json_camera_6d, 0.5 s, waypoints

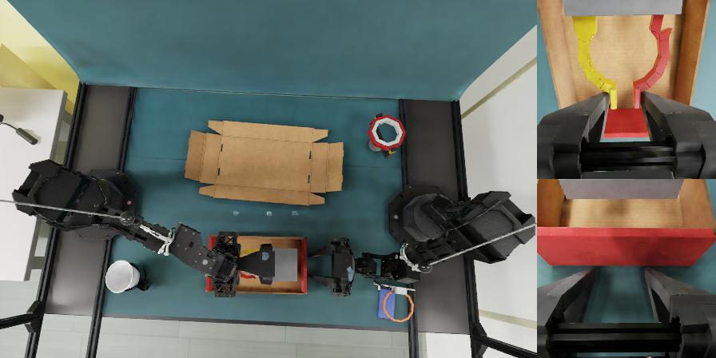R 127 244 976, -82 12 56, 2 -97 24, 47. L -93 221 910, 10 24 97, -2 97 -24, 28. Camera 1026, 0 -24 -97
{"right": {"position": [0.127, 0.244, 0.976], "rotation": [-0.572, -0.207, -0.794, 0.017, -0.970, 0.241], "gripper": 0.047}, "left": {"position": [-0.093, 0.221, 0.910], "rotation": [0.995, -0.002, -0.100, -0.022, 0.971, -0.239], "gripper": 0.028}}

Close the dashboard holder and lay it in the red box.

{"right": {"position": [0.122, 0.244, 0.974], "rotation": [-0.571, -0.208, -0.794, 0.015, -0.970, 0.243], "gripper": 0.048}, "left": {"position": [-0.091, 0.238, 0.962], "rotation": [0.995, 0.012, -0.101, -0.036, 0.971, -0.238], "gripper": 0.000}}
